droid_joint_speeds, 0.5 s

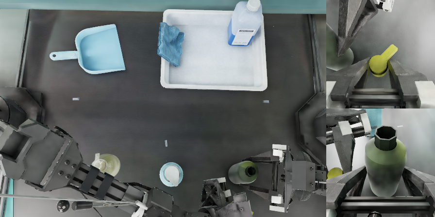R joints 61 5 69 75 -60 -16, -123 -192 68, 11 90 -41, 99 -12 -1, 52. L joints -25 50 -28 51 36 -68, -201 -181 40, 16 -74 -65, -98 -18 -4, 25. Camera -160 5 803, 26 1 -97, 2 -100 -1

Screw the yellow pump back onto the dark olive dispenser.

[0.00, 0.00, 0.00, 0.00, 0.00, 0.00, 0.44, 0.04, 0.07, -0.73, -0.15, 0.89, 0.09, 0.82]
